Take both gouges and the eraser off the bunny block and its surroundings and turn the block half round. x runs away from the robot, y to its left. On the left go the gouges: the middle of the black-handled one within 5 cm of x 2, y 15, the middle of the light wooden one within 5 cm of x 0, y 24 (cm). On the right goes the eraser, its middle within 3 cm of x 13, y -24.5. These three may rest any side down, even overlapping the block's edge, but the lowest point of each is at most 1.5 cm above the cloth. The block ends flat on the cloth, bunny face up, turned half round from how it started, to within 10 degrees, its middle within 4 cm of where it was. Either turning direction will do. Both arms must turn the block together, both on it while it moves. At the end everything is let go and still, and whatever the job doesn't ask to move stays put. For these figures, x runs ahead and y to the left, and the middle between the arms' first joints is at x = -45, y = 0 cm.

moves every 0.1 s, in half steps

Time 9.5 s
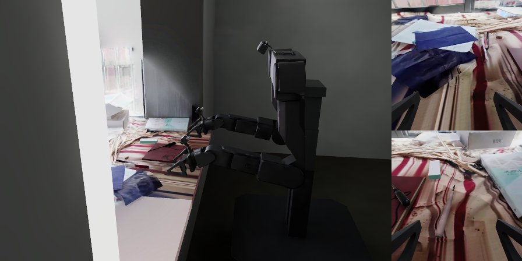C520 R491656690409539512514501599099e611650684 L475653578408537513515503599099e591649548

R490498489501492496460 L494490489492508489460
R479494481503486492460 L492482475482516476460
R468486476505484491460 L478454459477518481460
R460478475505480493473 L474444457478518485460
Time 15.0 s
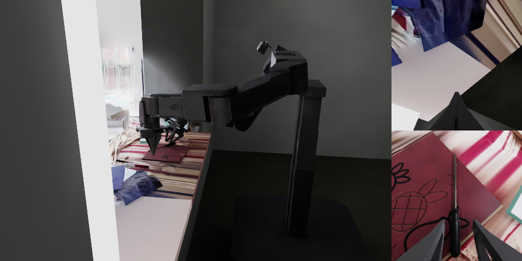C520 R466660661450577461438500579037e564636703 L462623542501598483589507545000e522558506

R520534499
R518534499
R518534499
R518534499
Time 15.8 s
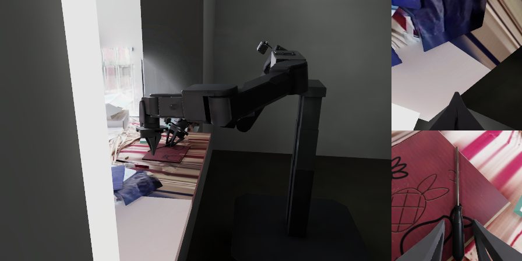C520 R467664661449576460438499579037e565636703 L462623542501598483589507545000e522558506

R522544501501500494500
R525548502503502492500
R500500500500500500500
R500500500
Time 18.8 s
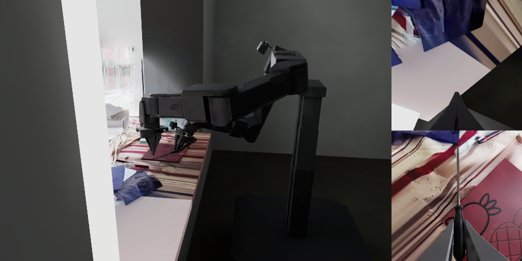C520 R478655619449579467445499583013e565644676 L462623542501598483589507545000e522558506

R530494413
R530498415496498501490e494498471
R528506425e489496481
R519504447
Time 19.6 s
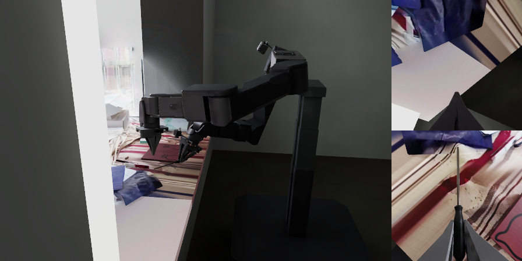C520 R483658601447578467448501585013e564644668 L462623542501598483589507545000e522558506

R512520482502494500490
R496516503
R497516505
R498514502e485492522
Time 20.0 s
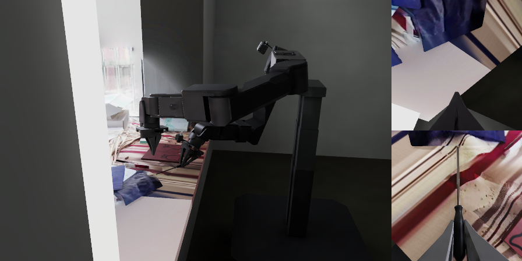C520 R485663599449579466446502584013e564643669 L462623542501598483589507545000e522558506

R500516502e483492525
R495514505
R494506501
hold
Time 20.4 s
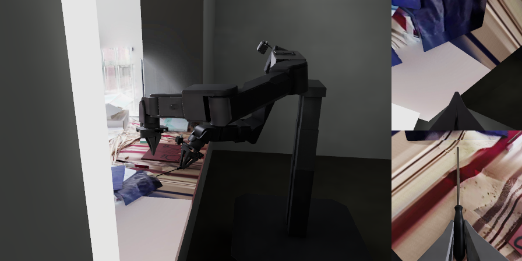C520 R485665599449579466446501584013e562643671 L462623542501598483589507545000e522558506

hold
hold
hold
hold
hold
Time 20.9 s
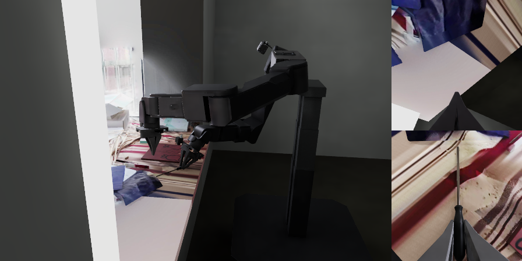C520 R485665599449579466446501584013e562643671 L462623542501598483589507545000e522558506

hold
hold
R500500502500500500525
R500500502500500500525
R500500502500500500521
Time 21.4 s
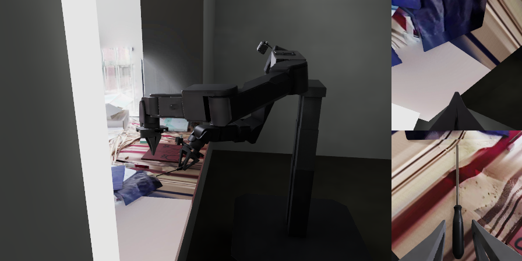C520 R485665599449579466446501584035e562643672 L462623542501598483589507545000e522558506

hold
hold
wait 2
R498474502
R499450506
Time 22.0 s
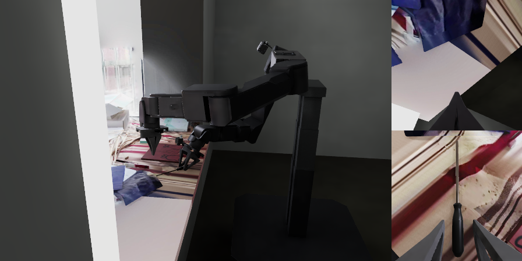C520 R486665600451581467445501584037e562642672 L462623542501598483589507545000e522558506

R492434527497506505500
R489428546495514507500
R491448566497520507500e498496543
R491460574497522507500e503496548
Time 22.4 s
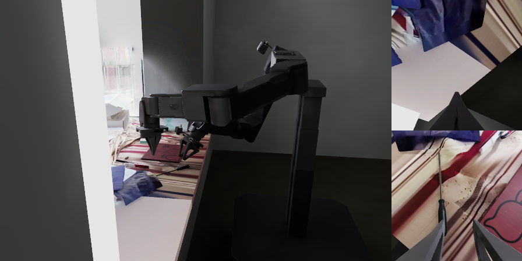C520 R484656609447580472455501589037e561642676 L462623542501598483589507545000e522558506

R493472576501518504500
R496476567499518504500
R496480569497520505500
R498488581499522504500
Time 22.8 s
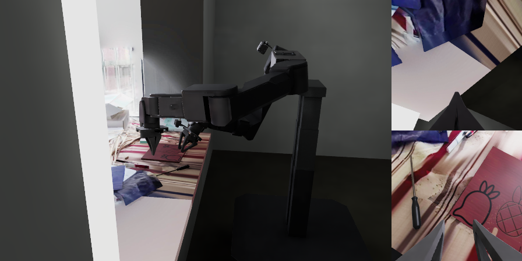C520 R483653620443579477464501593037e562641683 L462623542501598483589507545000e522558506

R502496583500522502500
R507502578500522500500
R503498578498522502500
R504498580498522502500
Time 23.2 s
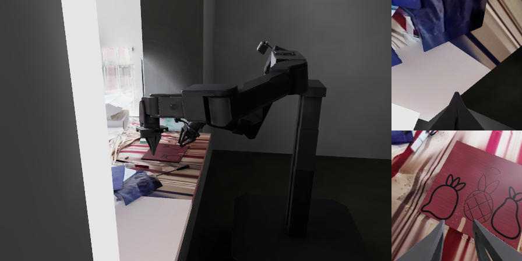C520 R482653637440579487479500598037e567642690 L462623542501598483589507545000e522558506

R506498582500522500500
R506498580500522500500
R503496578500522502500
R506500580500524502500
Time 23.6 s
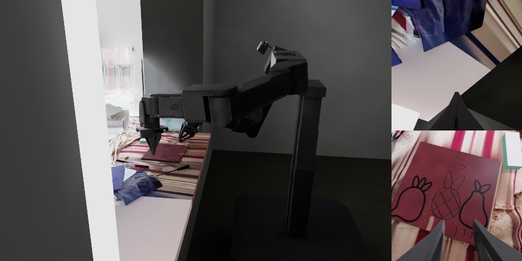C520 R481653652439579496494500600037e570642695 L462623542501598483589507545000e522558506

R508502580500524502500
R508500580500522500500e523496531
R506498580500522500500e519494534
R504496580500522502500
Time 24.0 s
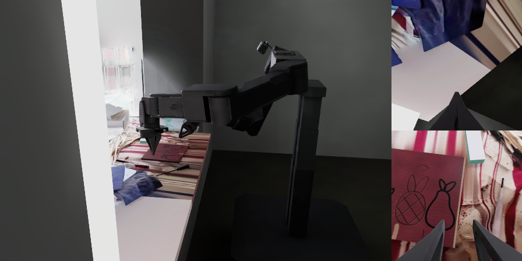C520 R481653668439579506509499600037e573641701 L462623542501598483589507545000e522558506

R501496577498520502500
R503500574498520500500
R506504552500514500500
R506508544500512500500
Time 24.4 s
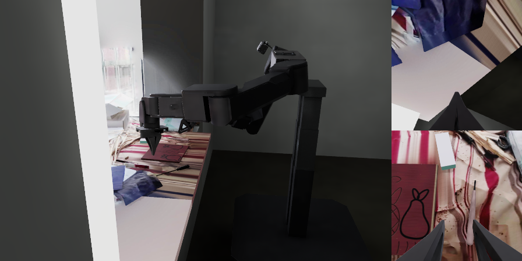C520 R480652679439578512519500598037e574640704 L462623542501598483589507545000e522558506

R506512544500514498500
R507518551499516496500
R508518539500510498500
R509524519500508498500
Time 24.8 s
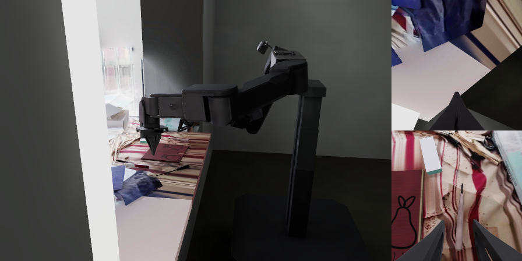C520 R479652685439578515525501597037e575639705 L462623542501598483589507545000e522558506

R511532508499508496500
R512536502499508496500
R512532500499508496500
R511530494499506496500e507506491
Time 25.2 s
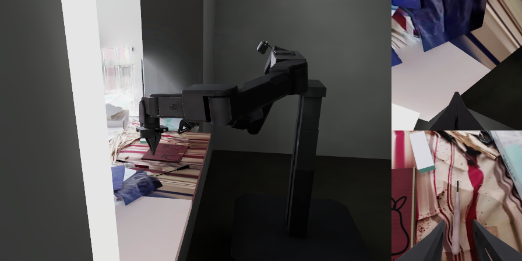C520 R480656687441578518530501595037e576640705 L462623542501598483589507545000e522558506

R509530495500506498500e507506491
R510530497
R511526494499502496500
R513522492
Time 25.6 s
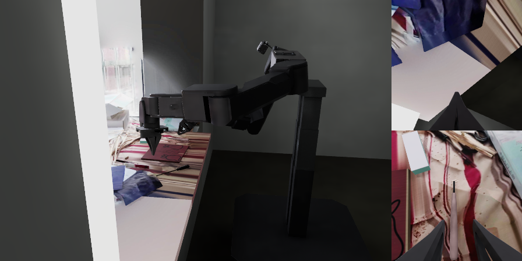C520 R479657688441578521533500594037e576640704 L462623542501598483589507545000e522558506

R511518490
R510518488
R511516490
R511516490
R509512493
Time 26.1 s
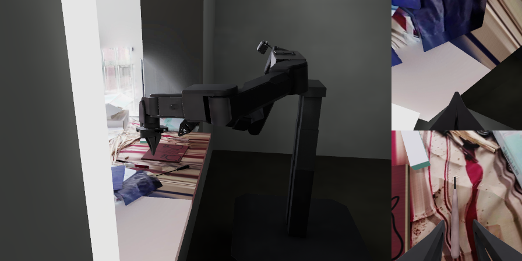C520 R480659687442579520533501594037e576641704 L462623542501598483589507545000e522558506

R504506497
hold
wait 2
R501506496
R503510493
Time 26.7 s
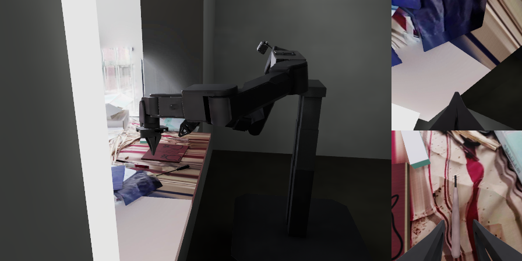C520 R480660686442579520533501594037e577641703 L462623542501598483589507545000e522558506

R503514492
R501516496
R500516498
R502514500
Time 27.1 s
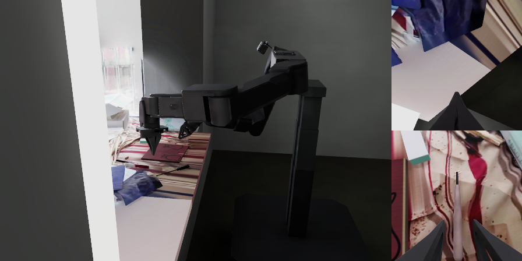C520 R481662686442578521533500594037e578642702 L462623542501598483589507545000e522558506

R502516498
R500516500
R502514500
R504512499
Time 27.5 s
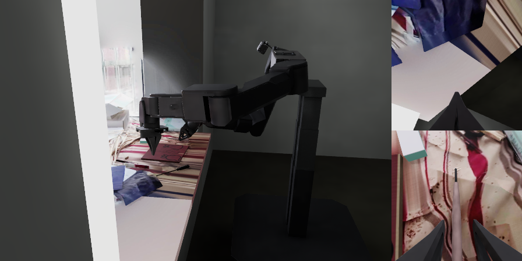C520 R481665686442578521534499594037e578642701 L462623542501598483589507545000e522558506

R504512497
R504514497
R506516497
R506514499
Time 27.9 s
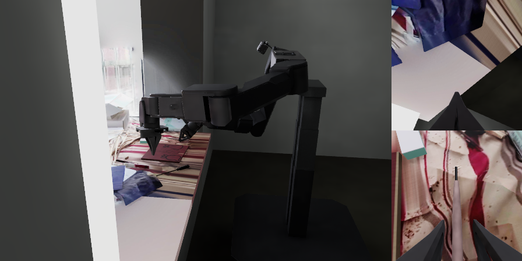C520 R481666686441578522534500594037e579642701 L462623542501598483589507545000e522558506

R500500500500500500500
hold
hold
hold
R498500498500500500463
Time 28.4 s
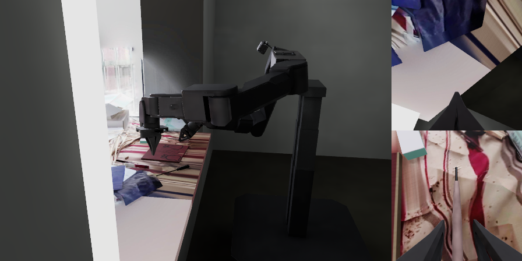C520 R481666685440577521533500594030e579643701 L462623542501598483589507545000e522558506

R498500498500500500463
R498498500500500500477
R499498504500500500489
R499498504500500500489
R499498504500500500489
R499498504
R499498504
hold
R499474496
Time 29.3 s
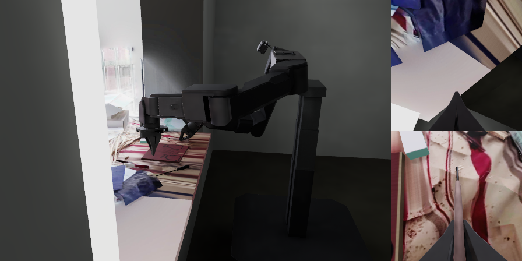C520 R480666685440577521533500594011e579643701 L462623542501598483589507545000e522558506

R499452492
R496438470501490506490
R489430449501478510490
R485434436501474510490
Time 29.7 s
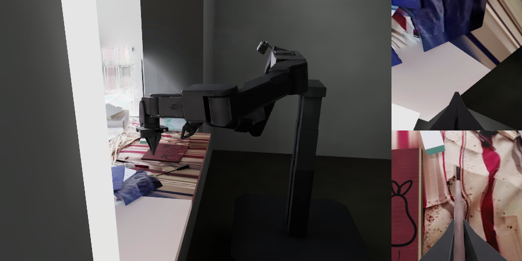C520 R482660678442580516526500597011e577642701 L462623542501598483589507545000e522558506

R486448433501476510490
R490462429501476508490
R493470422501474506490
R490472415499474506490
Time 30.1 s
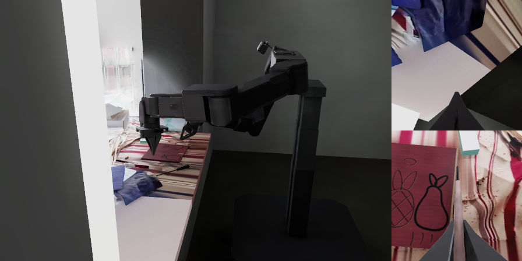C520 R482658666440580508510498599011e574641700 L462623542501598483589507545000e522558506

R489472413497474507490
R490474415497474507490
R492478414497474507490
R492480414497474507490
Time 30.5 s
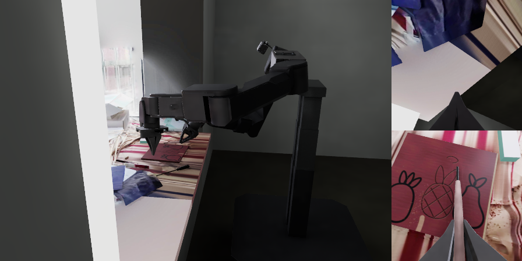C520 R482656651439580497493499600011e570641696 L462623542501598483589507545000e522558506

R492482416497474505490
R492482418497474505490
R490486421498476502490
R492490420498476502490
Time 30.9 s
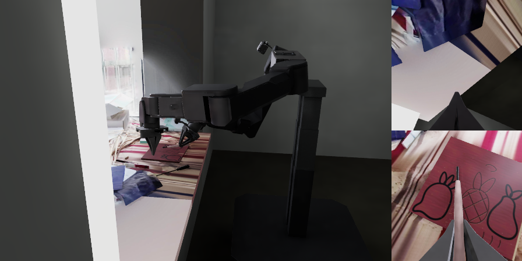C520 R481655638440579487478499598011e566641692 L462623542501598483589507545000e522558506

R492490416498476502490
R492490420498476502490
R492490418498474502490
R491488423500476502490
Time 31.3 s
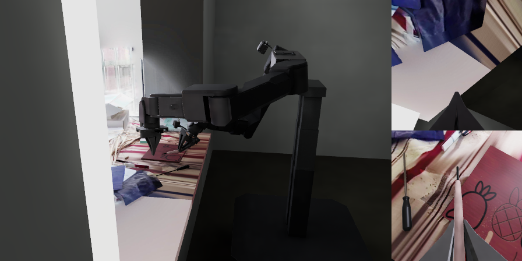C520 R481655621444579476460500592011e560640686 L462623542501598483589507545000e522558506

R492490420498476502490
R492488418498476502490
R494492420500476502490
R492490420498476502490
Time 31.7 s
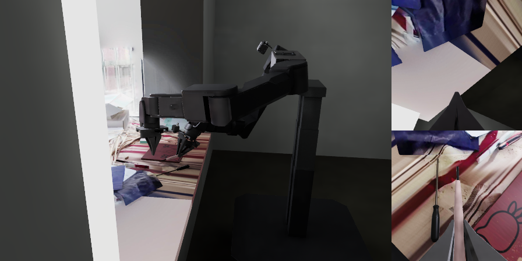C520 R481655608448579468447500585011e555638681 L462623542501598483589507545000e522558506

R495490422498476502490
R493492422498476502490
R495494422498476502490e451468471
R493498422500476502490e449464471
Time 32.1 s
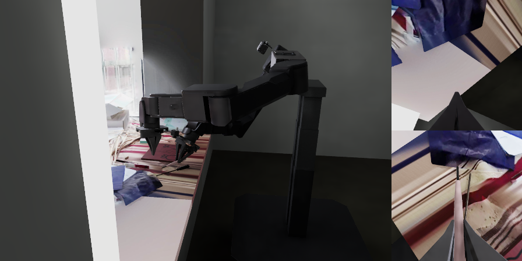C520 R481655591455579457432501573011e548634675 L462623542501598483589507545000e522558506

R492500430503476504490
R495498452500486500490
R497508464500488500490
R495516468500486502490
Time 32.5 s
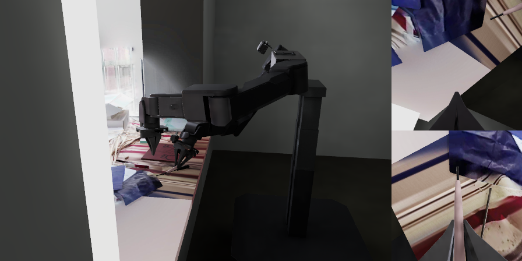C520 R480658582460579453424501565011e543630670 L462623542501598483589507545000e522558506

R495518468500488502490e470474490
R496508474500490500490e473476496
R495506491503492504490
R493508495
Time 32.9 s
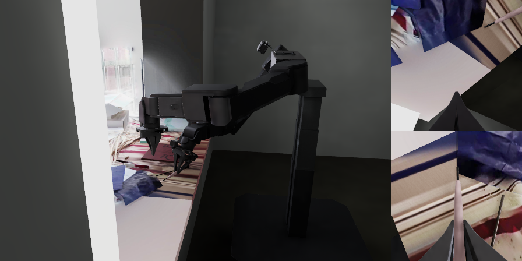C520 R480661579463579451421500561011e539627670 L462623542501598483589507545000e522558506

R497508496
R499510496
R501512494500496500490e486488504
R503514493e484486504
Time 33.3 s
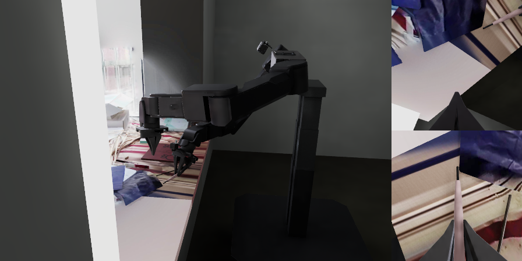C520 R481664578465579449420502560011e539627669 L462623542501598483589507545000e522558506

R496510501503496504490
R490498503
R492496503
R494494503
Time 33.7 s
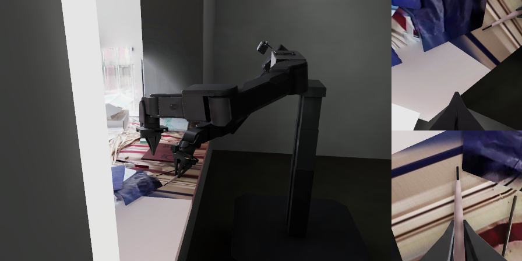C520 R481665577464579450419501559011e538626669 L462623542501598483589507545000e522558506

R494494503
R494494503
R494494503
R494494503
R496498503
hold
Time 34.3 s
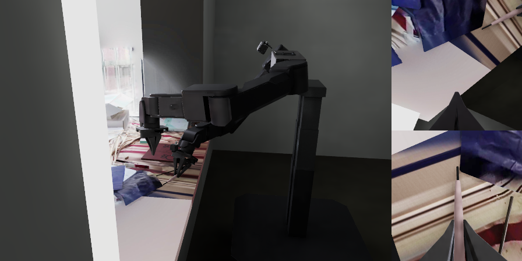C520 R480665578464578450419501559011e538626670 L462623542501598483589507545000e522558506

hold
hold
R500498500500500500525
R500498500500500500525
R500498500500500500521
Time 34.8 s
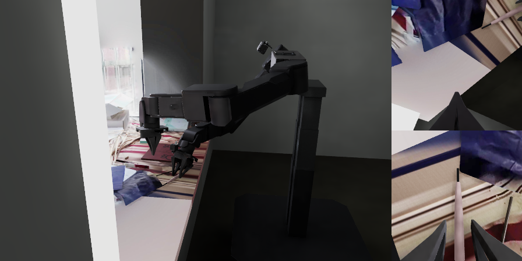C520 R480665578464578450419501559033e538626670 L462623542501598483589507545000e522558506

hold
hold
hold
hold
R499476504
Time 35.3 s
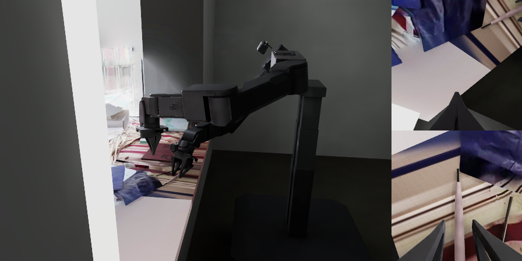C520 R480665578464579450419501559035e538625670 L462623542501598483589507545000e522558506

R497452507
R485436524497504505500
R481434535495510505500
R474452556496516503500
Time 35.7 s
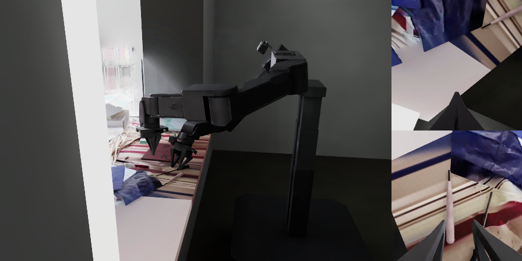C520 R479657584462579453422500562035e537624674 L462623542501598483589507545000e522558506

R471464563496516503500
R471474565496516503522
R469478567496518503522e502494544
R471484567496518503513e504494542
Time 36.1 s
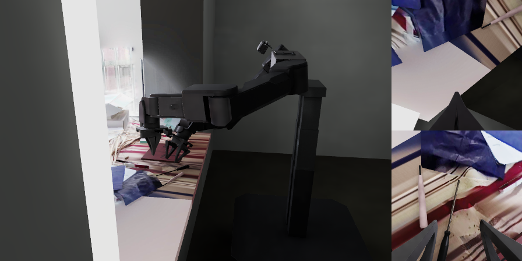C520 R473654598457579457430500571056e538624683 L462623542501598483589507545000e522558506

R471486565498514502500
R473488563498516500500
R471486565498518502500
R471486567496516503500
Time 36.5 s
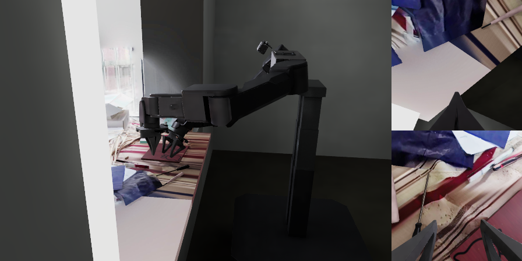C520 R468654611452579462438500579057e539623690 L462623542501598483589507545000e522558506

R470488569498518502500
R470492571498518502500
R471490567498516502500
R472492571498518502500
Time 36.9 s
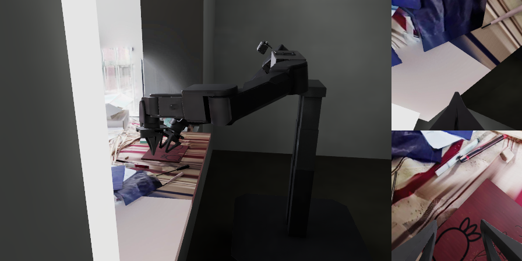C520 R462654625448580468448500585057e541623696 L462623542501598483589507545000e522558506

R470492571496518503500e515504522
R470494569498518500500
R472500573498520498500
R474508574500520498500
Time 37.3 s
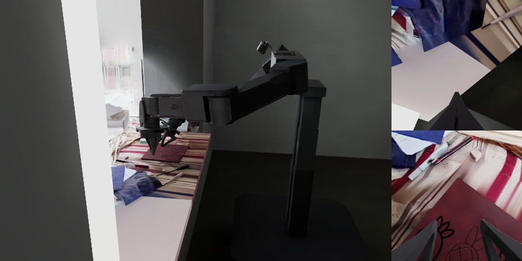C520 R457652637444578473457501590057e543622701 L462623542501598483589507545000e522558506

R470508583500522500500
R469504579500520500500
R469502577500520498500
R467500578500520500500
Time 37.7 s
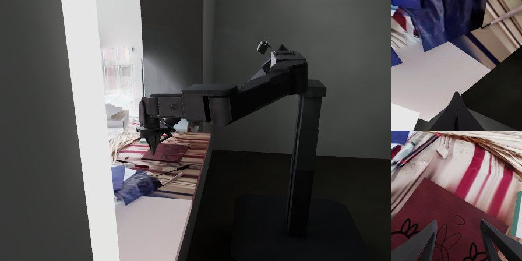C520 R452652651441579480468500595057e544621705 L462623542501598483589507545000e522558506

R467500580500520500500
R469502581500520498500
R469502581500520498500
R469502581500522500500
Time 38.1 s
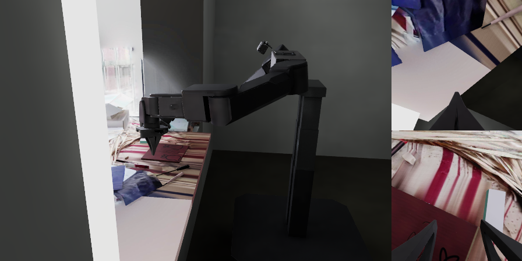C520 R447652663440579486478500597057e543619708 L462623542501598483589507545000e522558506

R471504579498520500500e501496506
R481506551498512498500
R483508549500514498500
R482508545502512500500
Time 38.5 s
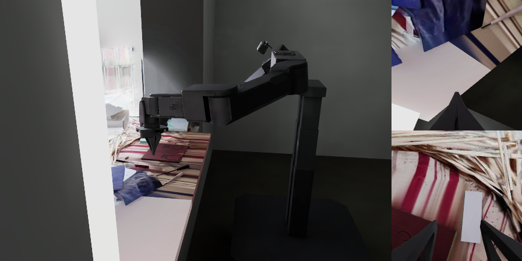C520 R442653674439579492488501599057e543618709 L462623542501598483589507545000e522558506

R483506547500512500500
R487506538500510500500
R494514525500510500500
R498520512500508500500
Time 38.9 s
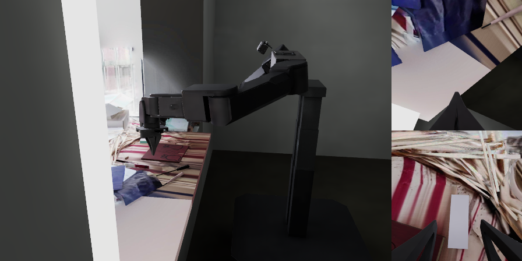C520 R440654679438578495493501600057e543617709 L462623542501598483589507545000e522558506

R500524502500506498500
R504526501500506498500
R505528495500506498500
R504528489
